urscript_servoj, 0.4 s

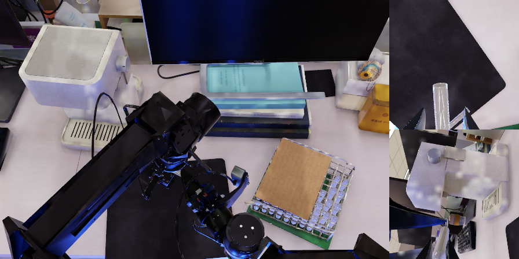R joints 50 107 41 69 16 78, 340 51 171, 81 58 3, 14 -15 -98, 10. L joints -38 117 120 -84 -18 -97, 360 84 179, 26 15 -95, 84 -52 15, 29. Camera 3 -1 866, 54 4 -84, 2 -100 -4
servoj([0.8772, 1.8673, 0.7144, 1.2070, 0.2742, 1.3540]) # right
rq_move(224) # right
servoj([-0.6650, 2.0347, 2.0943, -1.4675, -0.3148, -1.6873]) # left
rq_move(169) # left

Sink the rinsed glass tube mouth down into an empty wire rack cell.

servoj([0.6903, 1.5920, 0.5784, 0.9811, -0.0550, 1.1922]) # right
rq_move(240) # right
servoj([-0.6492, 2.0260, 2.0629, -1.4326, -0.3066, -1.6219]) # left
